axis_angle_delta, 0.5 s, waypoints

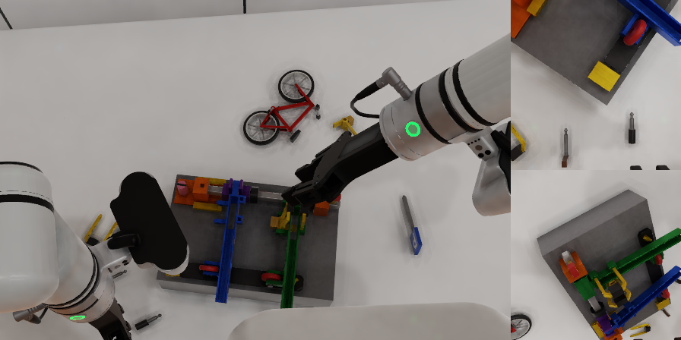R 327 -41 193, 4 58 -81, -80 51 33, 30. L 224 182 82, 0 0 -100, -93 -38 0, 15. Camera 87 33 753, 42 -4 -91, -10 -100 0

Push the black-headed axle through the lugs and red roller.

right position: -1.0 0.0 -0.8; rotation: -0.04 -0.39 0.92 21.6; gripper: 2.9
left position: 0.0 0.0 0.0; gripper: 1.7
